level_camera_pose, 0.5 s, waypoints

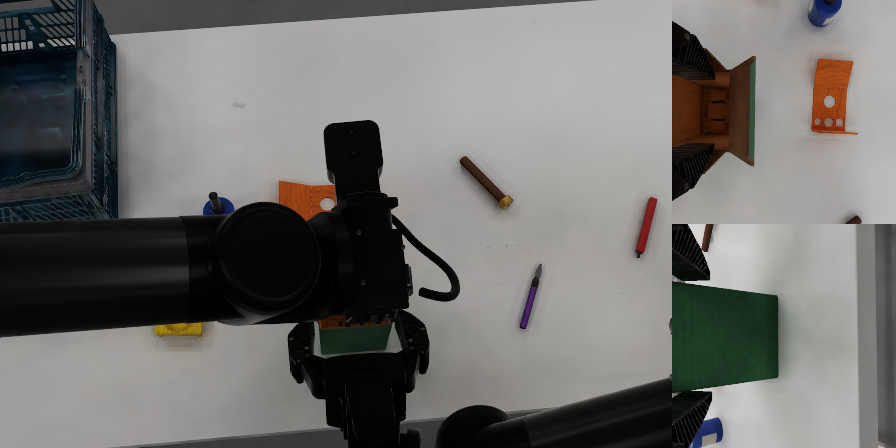R 21 838 236, -6 66 75, -100 0 -8, 93. L 20 771 249, -2 98 21, 100 0 9, 58. Camera 905, 0 92 39, 100 0 0
R505710309494566575400500492093 L505693312498598521600500509058

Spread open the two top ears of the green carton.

R505709310494565576400499492102 L505693312498598521600500509066
